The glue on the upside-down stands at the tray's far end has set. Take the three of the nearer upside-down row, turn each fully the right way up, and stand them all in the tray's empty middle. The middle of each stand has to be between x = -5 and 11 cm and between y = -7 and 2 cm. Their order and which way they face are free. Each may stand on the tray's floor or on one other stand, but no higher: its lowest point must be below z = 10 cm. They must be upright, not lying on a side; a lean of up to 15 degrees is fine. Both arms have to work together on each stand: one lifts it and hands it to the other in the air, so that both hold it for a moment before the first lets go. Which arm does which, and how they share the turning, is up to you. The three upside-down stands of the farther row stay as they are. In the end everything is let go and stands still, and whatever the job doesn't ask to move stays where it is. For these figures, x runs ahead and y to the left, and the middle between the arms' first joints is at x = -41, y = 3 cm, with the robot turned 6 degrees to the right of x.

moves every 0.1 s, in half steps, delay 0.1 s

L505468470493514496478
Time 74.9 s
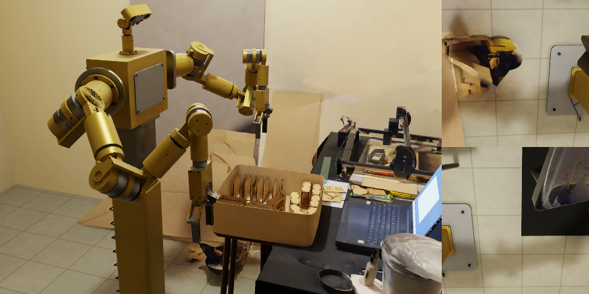C520 R485689577503600500466501406093e436639558 L544689803500600495464495407092e533643849

L515432441486526488478
L522414426482530483463e536436481
L523412424482532483479e533428493
L521446464490516489488
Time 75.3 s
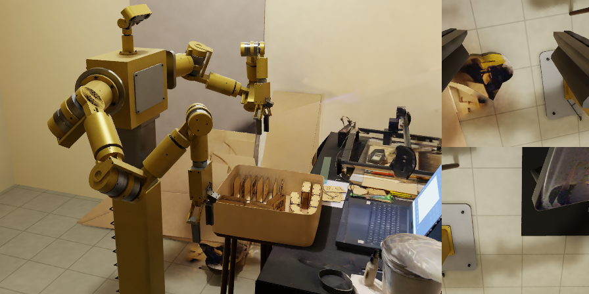C520 R485689577503600500466501406092e436638558 L545679792503599486450490414061e537638845

L511478490496504495500
L503494502
L503496502
L503498502
L503498502
hold
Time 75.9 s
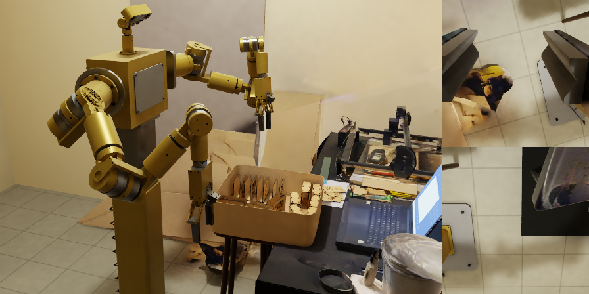C520 R485689577503600500466501406092e436638558 L547673788507598482443489419047e539632845

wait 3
L499500494e500500500
L498500477496506502500e502502494
L494502455491512506500e503504485
L490502431489516510500e504504476
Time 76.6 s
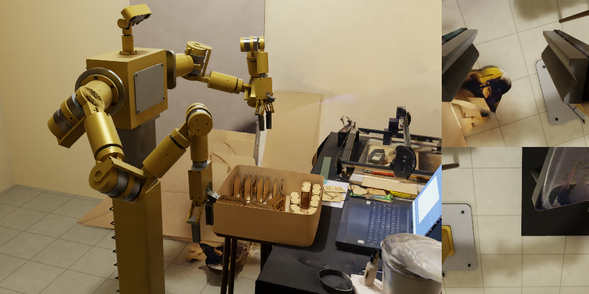C520 R485689577503600500466501406092e436638558 L547672785505598480440487421047e539632844

L491502412486522510500e506502466
L490502395483526511500e506504458
L491500382479528510500e505504453
L495500370477528509500e504506447
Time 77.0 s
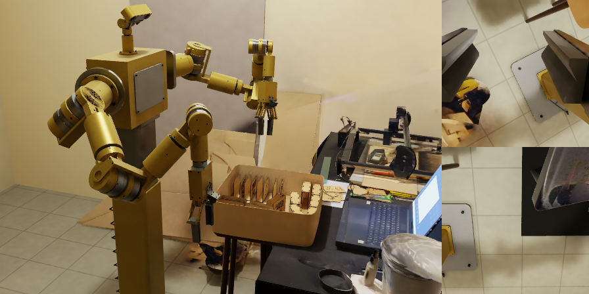C520 R485689577503600500466501406092e436638558 L545673768495595470431475432047e540633838

L497502362477528506500e502504442
L502502355474528502500e500504438
L507504354474528500500e498504437
L516510355474526495500e495502435
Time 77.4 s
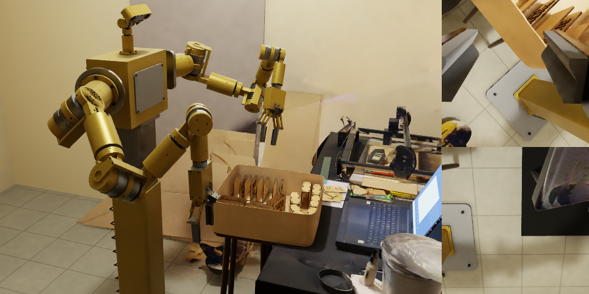C520 R485689577503600500466501406092e436638558 L546673736483587453418461458047e540634825

L522516357475524491500e493502433
L527522364477522487500e491502434
L531526372479520484500e488502435
L535532382480518480500e487500436
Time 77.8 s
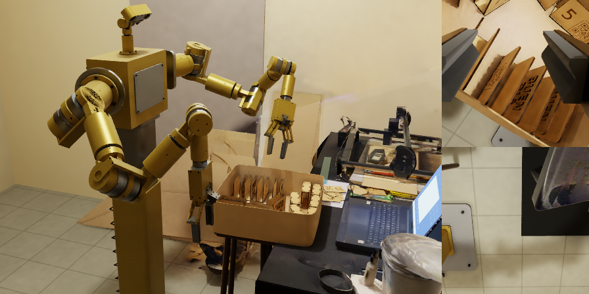C520 R485689577503600500466501406092e436638558 L551675710481579442410462478047e539634814

L537536393484516477500e484500441
L538540405487514477500e484498441
L538538417489514476500e483498446
L535538432493512474500e481498452
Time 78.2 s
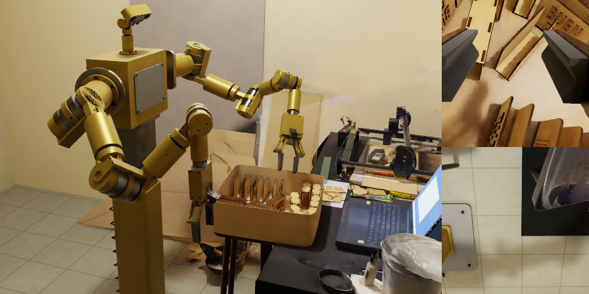C520 R485689577503600500466501406092e436638558 L561682687486574434403477494047e536634802

L531532442495510475500e483498457
L528530454495508478500e484498466
L523524465497506483500e487498472
L515520477499506487500e490498479
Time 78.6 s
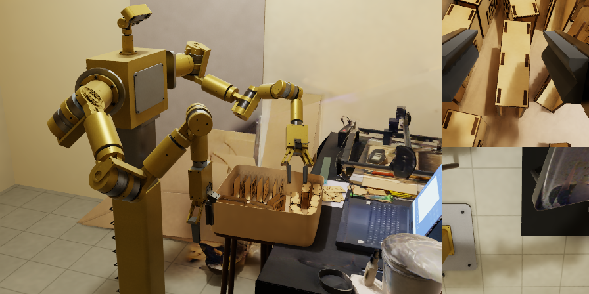C520 R485689577503600500466501406092e436638558 L569689675495572431400496503047e533634793

L509512487500502493500e494498487
L501504496e497500493
hold
hold
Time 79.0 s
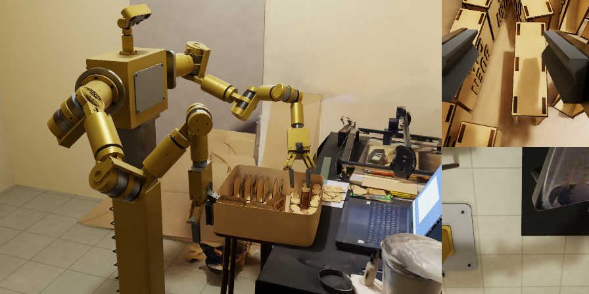C520 R485689577503600500466501406092e436638558 L571691672498572431400503505047e532633791

hold
hold
L496510499
L491520499
L488526500500502500500
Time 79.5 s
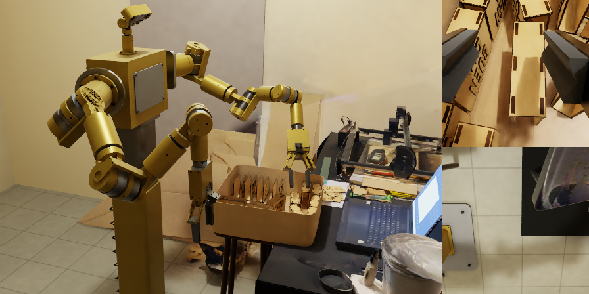C520 R485689577503600500466501406092e436638558 L571692672498572431400502505047e532634791

L488526500
L488526500
L490528501
L490526501502502501500
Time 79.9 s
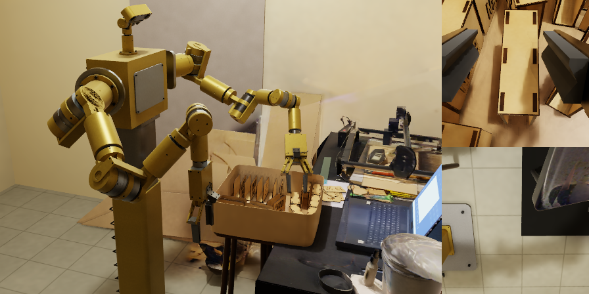C520 R485689577503600500466501406092e436638558 L569697672498572430400502506047e530637791

L488526500
L492520495
L494518491
L498514489
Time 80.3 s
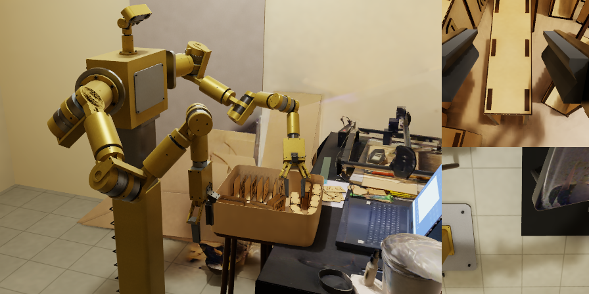C520 R485689577503600500466501406092e436638558 L567702671497572431400502506047e529639790

L498514489
L496514488
L496514488
L497512486
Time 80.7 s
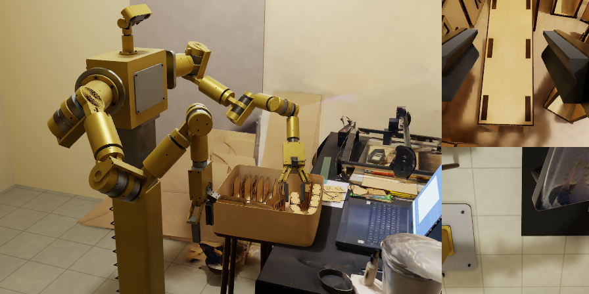C520 R485689577503600500466501406092e436638558 L567705669497572431400502506047e528639788

L497512486
L497512486
L497512486
L497506491500500500472
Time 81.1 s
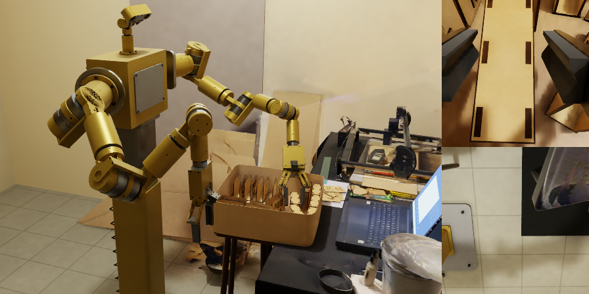C520 R485689577503600500466501406092e436638558 L566708666497573431400502506047e526638784

L498500496500500500472
L500500500500500500482
L500500500500500500492
L500500500500500500492
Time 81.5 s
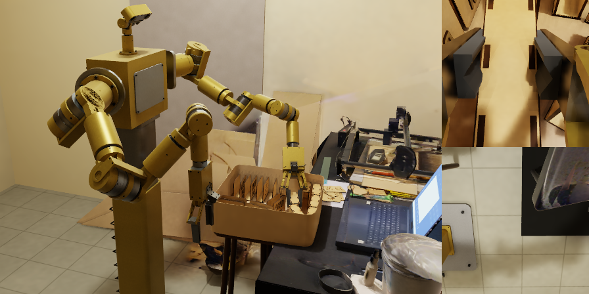C520 R485689577503600500466501406092e436638558 L566708665497572431400502506028e525637783

L500500500500500500492
L500456500
L500410500
L503392502494502498490
L504396505491502499490
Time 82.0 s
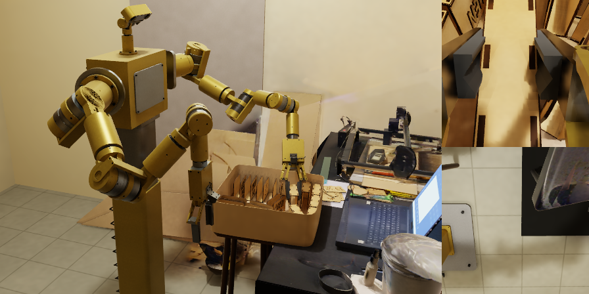C520 R485689577503600500466501406092e436638558 L565697665496572431400501507028e528635786

L499412516480502501490
L494420524469502504490
L491438539467502507490
L489440538464502507490
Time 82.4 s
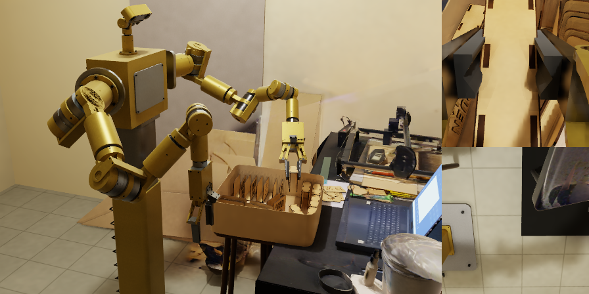C520 R485689577503600500466501406092e436638558 L563678668494559420400501509028e532639797

L487442537462502506490
L486442539464502507490
L485442538463502509490
L486442536463502509490
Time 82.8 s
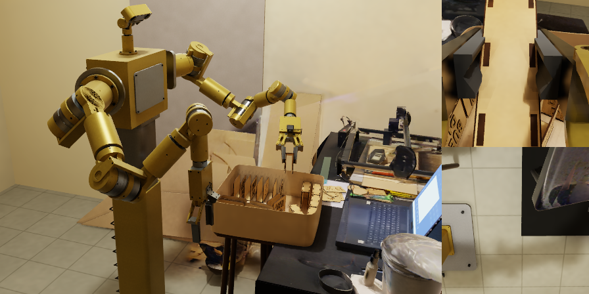C520 R485689577503600500466501406092e436638558 L560664674489534407401499511028e529652812

L486444536463502509490
L487440534463502509490
L485440533463502509490
L484438532463502509490
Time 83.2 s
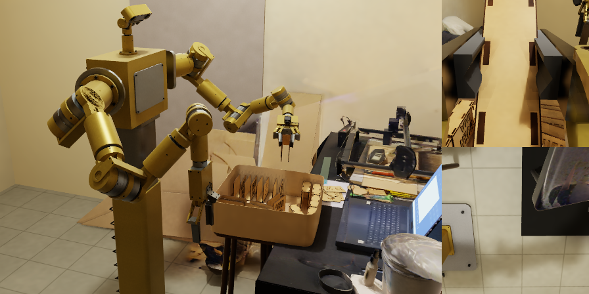C520 R485689577503600500466501406092e436638558 L557650681486506401401498514028e522662819

L482438531463502509490
L482436531463502509490
L482438531463504509490
L482438531463504509490
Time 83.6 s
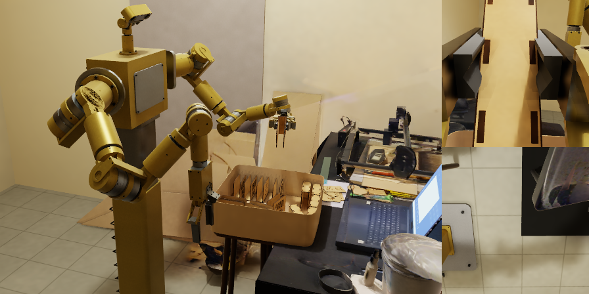C520 R485689577503600500466501406092e436638558 L552636688484479404401498517028e515669819

L485434531463504509490
L485434531461504508490
L485432531460502510490
L483432530462504511490
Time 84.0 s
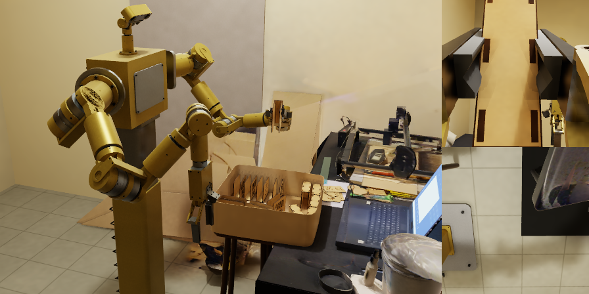C520 R485689577503600500466501406092e436638558 L549622695483452414402498520028e508673812

L482436531463504509490
L485436531461504508490
L483432530461504508490
L483430530461504508490
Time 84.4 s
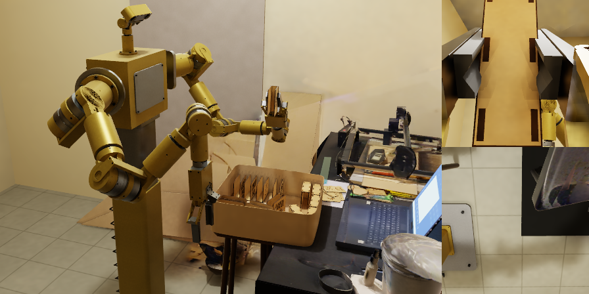C520 R485689577503600500466501406092e436638558 L545608702485429431403499523028e503674803

L489460517478502505490
L498488503494502501490
hold
hold
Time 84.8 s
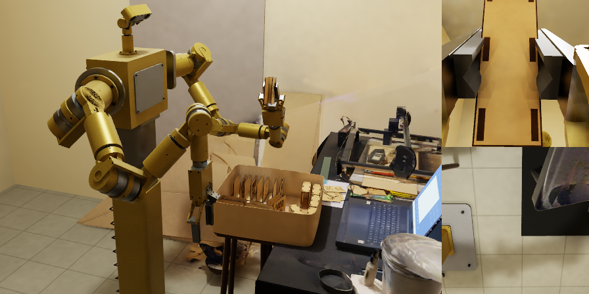C520 R485689577503600500466501406092e436638558 L543601705486420441403500524028e501673797

hold
hold
R502500504e502500501
R507502514506494499500e502502504
R512502529508486498500e506506509
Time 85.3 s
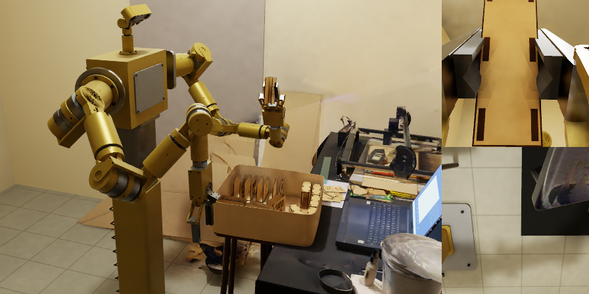C520 R485689577503600500466501406092e436638558 L543601705485420441403500524028e502673797

R517504543514482497500e510510514
R525502560518476495500e514512519
R531502573520472494500e516514523
R534500587526466493500e517516528
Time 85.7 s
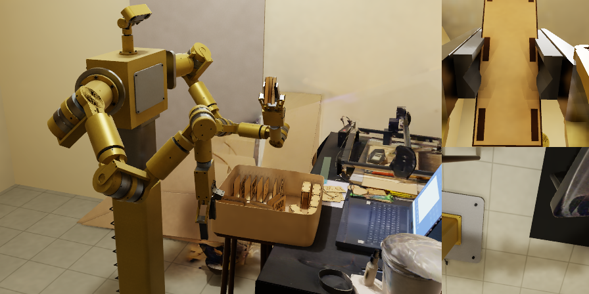C520 R490690588505599511482512402092e438641561 L543601705485420441403500524028e502673798

R536494598530462491500e520520532
R538488606533462486500e519522536
R541482616534460481500e520522539
R540474622538458479500e522522543
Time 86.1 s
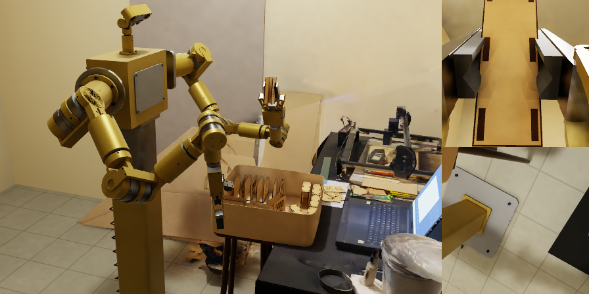C520 R498688608508594534513533407092e443644567 L543601705485420441403500524028e502673798

R541464627540458476500e523522546
R541456630541460474500e522520550
R540446629541460470500e523520553
R538436628544464466500e520520556
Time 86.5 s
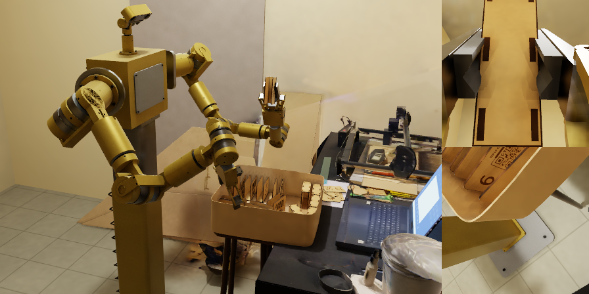C520 R506680634509578562548551429092e447648577 L543601705485420441403500524028e502673798

R537428622545468465500e518520557
R537422615547472461500e516518559
R538416606545476460500e516516559
R536412598545480460500e515514560
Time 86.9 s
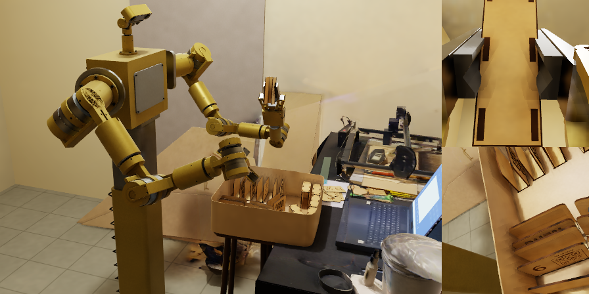C520 R515664658510551585577550461092e450652588 L543601705485420441403500524028e502673798

R536408588545486460500e514512559
R536410576543490464500e512510558
R535412566540494464500e510506557
R535414556539500466500e509508556
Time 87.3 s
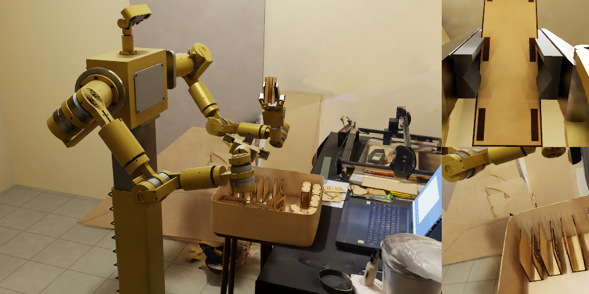C520 R522648674511522597592536481092e453654598 L543601705485420441403500524028e502673798

R534420546537504469500e505508554
R534430536535506473500e505504551
R533436529531506475500e505500547
R531444523529508478500e506498542
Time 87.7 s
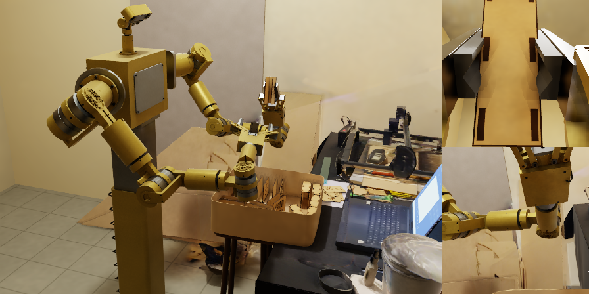C520 R531629684516490598598513486092e454656610 L543601705485420441403500524028e502673798

R530452517525510480500e501500539
R526460512522510485500e501500534
R522468510517508489500e500500529
R517476507513506492500e500498522
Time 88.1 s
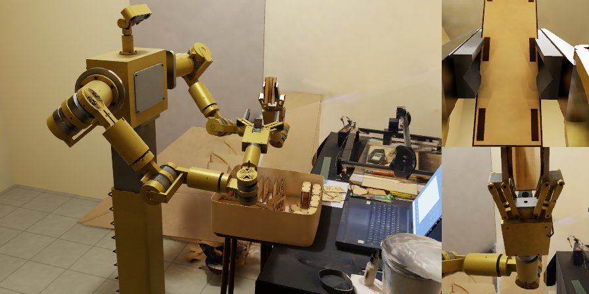C520 R536620687519472594598503481092e455656617 L543601705485420441403500524028e502673798

R513482506511506495500e499500516
R507490504507504497500e498502511
Re499500504
hold
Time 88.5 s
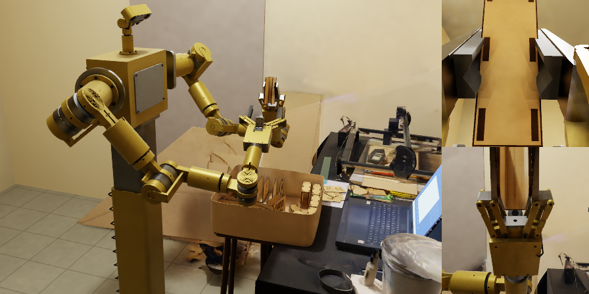C520 R539617688522465591597500477092e455656621 L543601705485420441403500524028e502673798

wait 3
R504484512500500500487
R507468526500500500487
R507460533500500500478
R506458535500500500487
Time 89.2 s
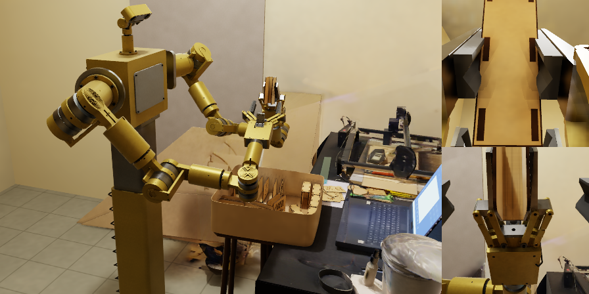C520 R540614690523464591597500476080e455655622 L543601705485420441403500524028e502673798

R506458535499498497481
R506460535499498497488
R504474519500500500460
R500490507500500500464
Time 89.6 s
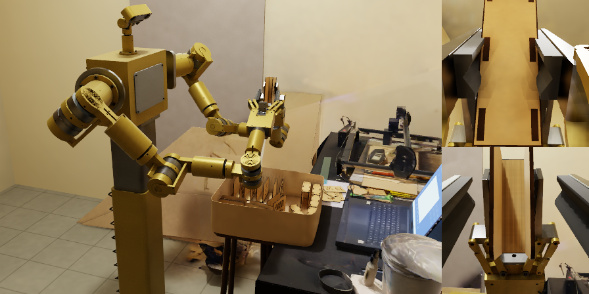C520 R542605697522464591597500476050e457651626 L543601705485420441403500524028e502673798

R499500502500500500475
R500500500500500500492
R500500500500500500492
R500500500500500500492
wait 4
L500500500500500500528
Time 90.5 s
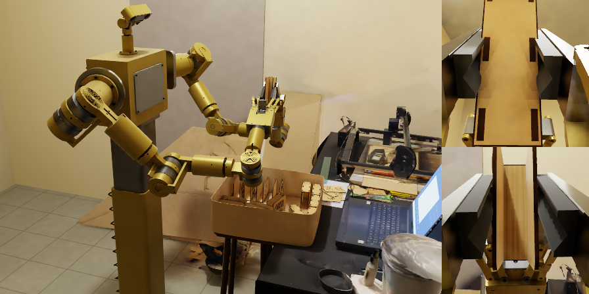C520 R542604697522464591597500476028e457651627 L543601705486420441403500524028e502673798

L500500500500500500528
L500500500500500500522
L500500500500500500505
hold
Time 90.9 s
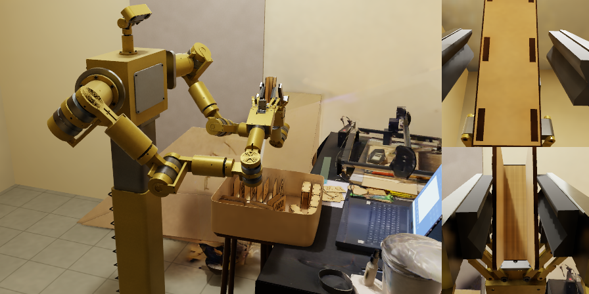C520 R542604698522464591597500476028e457651627 L543601705486420441403499525055e502673798

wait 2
L503484514504500501500
L507466529508500498500
L508454543513498494500
L510448550515498495500
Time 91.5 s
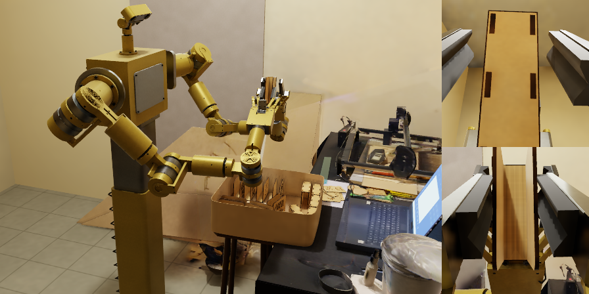C520 R542604698522464591597500476028e457651627 L544598707485422439403499525055e502674800

L508444553514498493500
L511444553516498494500
L508468532511498495500
L501492510503498495500
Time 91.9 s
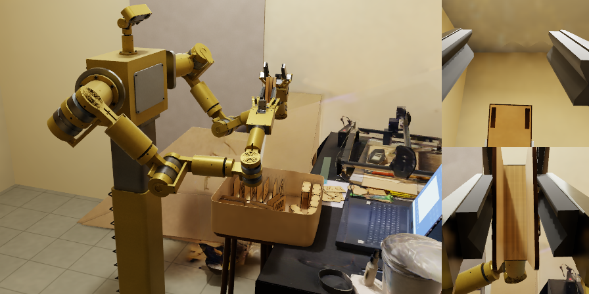C520 R542604698522464591597500476028e457651627 L547585718484429431403498525055e507674813

hold
hold
hold
R496508514494496501490e503496499
R481532547479488503490e510486492
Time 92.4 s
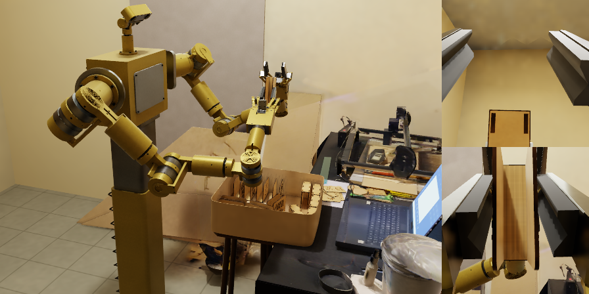C520 R542605698522465591597500477028e458651626 L547584719483430430403499525055e508674815

R465568582457482508490e518472483
R455612595437478512490e525460476
R453654575423478512490e531446468
R465688527412486514490e532436462
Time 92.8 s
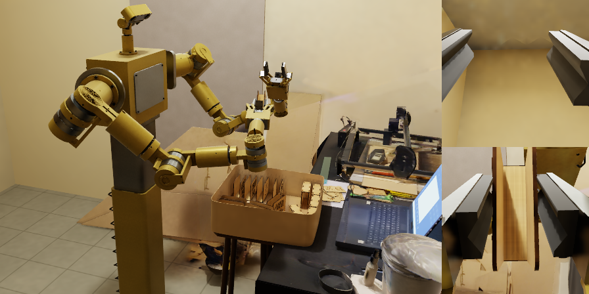C520 R536620713512493599599502488028e460646624 L547584719483430430403499525055e508674815

R484702466406496512490e530432458
R508694407405506510490e527430458
R528666363410514506490e522432459
R539622346423518500490e516440465
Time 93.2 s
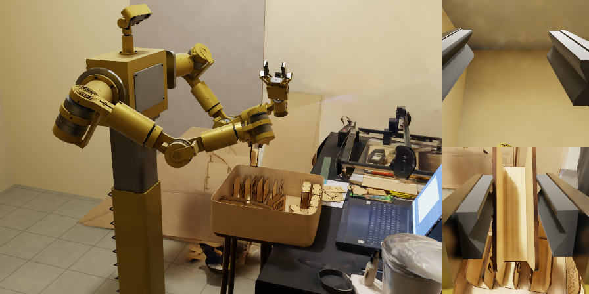C520 R531662708505557582599507489028e466633616 L547584719483430430403499525055e508674815

R537578359443516499490e511454472
R525540407467512500490e507470483
R513512463487506498490e503488492
R503500492
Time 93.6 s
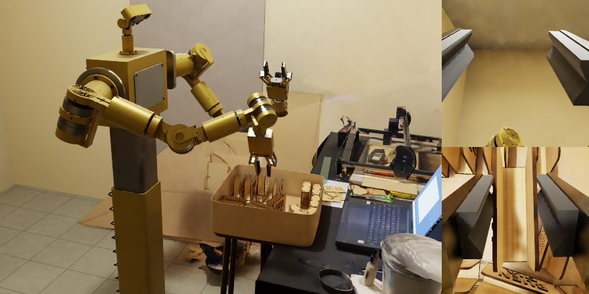C520 R538682681512586550597500476028e469624610 L547584719483430430403499525055e508674815

hold
hold
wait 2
R502506508500500500507
R503510517
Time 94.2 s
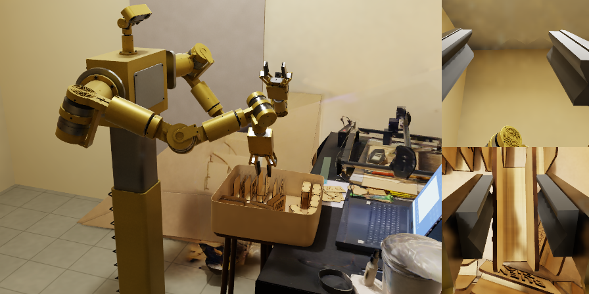C520 R538682681513587548597499476028e469624610 L547584719483430430403499525055e508674815

R502516516
R501520510
R499524504
R499524502
